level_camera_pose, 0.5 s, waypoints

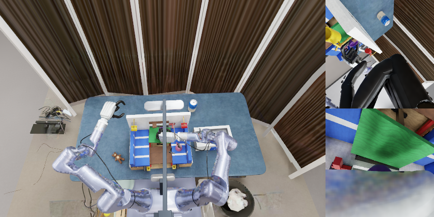R -3 1198 527, -25 70 67, -90 10 -43, 48, tips -20 88 129, -33 127 146, -31 77 88, -46 80 76, -61 81 63. L -241 1012 589, 87 45 22, 11 -61 78, 50, tips 21 88 122, 42 131 141, 32 81 73, 48 82 65, 64 82 55. Camera 1389, 0 86 51, 100 0 0
R499800382475570567410510457048t500500500i500500500m500500500r500500500l500500500 L440753397587545522511439578050t500500500i500500500m500500500r500500500l500500500

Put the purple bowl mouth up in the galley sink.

R531771377505562578400504503000 L440753397587545523511439579055
